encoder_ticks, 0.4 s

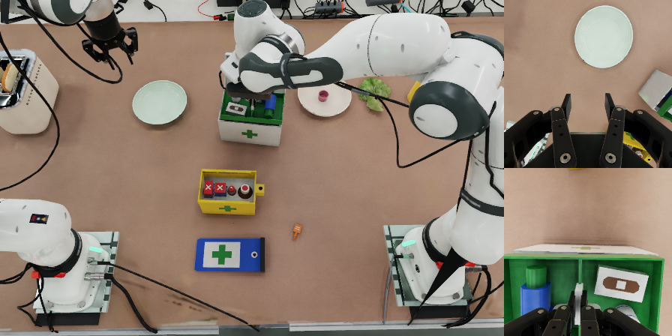R joints 45 29 5 -94 -4 122 -121, 440 -10 170, -1 0 -100, 14 99 -1, 9. L joints -2 -11 -16 -123 -3 113 -37, 468 356 329, 0 0 -100, 33 -94 0, 49. Camera -231 7 1070, 44 -1 -90, -3 -100 0
2561,2374,2109,983,2002,3437,677,9,2022,1923,1865,648,2011,3331,1630,49

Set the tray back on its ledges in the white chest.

2563,2382,2107,989,1997,3443,693,0,2022,1923,1865,648,2011,3331,1630,50
